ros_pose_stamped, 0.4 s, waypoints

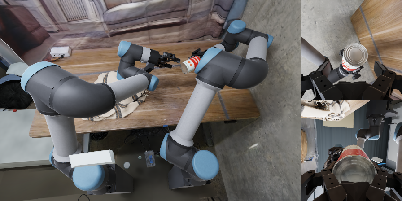R 530 -300 273, -43 90 -4, -90 -43 0, 63. L 506 -183 306, -5 -92 -40, 38 35 -86, 85. Camera -86 -14 967, 49 -3 -87, -8 -100 -1
right_pose: {position: {x: 0.5300, y: -0.3000, z: 0.2728}, orientation: {x: -0.609, y: 0.384, z: 0.587, w: 0.371}}
right_gripper: {position: 0.0633}
left_pose: {position: {x: 0.5058, y: -0.1829, z: 0.3065}, orientation: {x: 0.178, y: 0.817, z: -0.543, w: 0.085}}
left_gripper: {position: 0.0849}

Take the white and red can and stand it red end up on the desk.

right_pose: {position: {x: 0.5148, y: -0.3936, z: 0.2396}, orientation: {x: -0.751, y: 0.478, z: 0.386, w: 0.242}}
right_gripper: {position: 0.0233}
left_pose: {position: {x: 0.5060, y: -0.1518, z: 0.3199}, orientation: {x: 0.181, y: 0.815, z: -0.544, w: 0.086}}
left_gripper: {position: 0.0850}
